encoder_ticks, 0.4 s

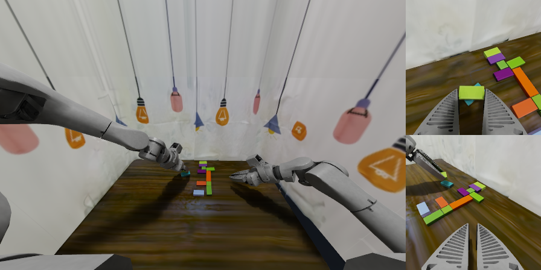R joints -79 -49 3 -128 29 -54 35, 363 -149 69, 51 57 -64, 75 -66 0, 15. L joints -49 47 150 -120 -122 5 29, 432 144 61, 54 -21 -82, -36 -93 0, 54. Base. Camera -122 25 585, 89 0 -45, 0 -100 0
1155,1490,2083,589,2383,1432,2449,15,1486,2588,3758,687,657,2100,2376,54,0,0,2048

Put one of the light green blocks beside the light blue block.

1155,1490,2083,589,2383,1432,2449,16,1486,2596,3758,635,636,2066,2441,44,0,0,2048
